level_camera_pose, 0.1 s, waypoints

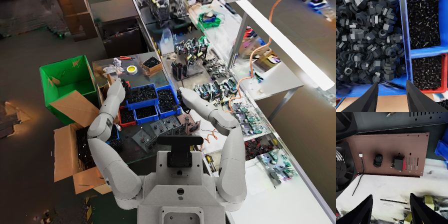R 121 1331 881, 19 97 -12, -36 18 92, 49. L -332 1273 970, 15 98 12, 11 10 -99, 37. Camera 1475, -2 84 55, 100 2 0
R530833470519597488464518592049 L417818492515598512511510401037

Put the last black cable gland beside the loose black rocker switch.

R530833470519597488464518592050 L414818495511599509511508401037
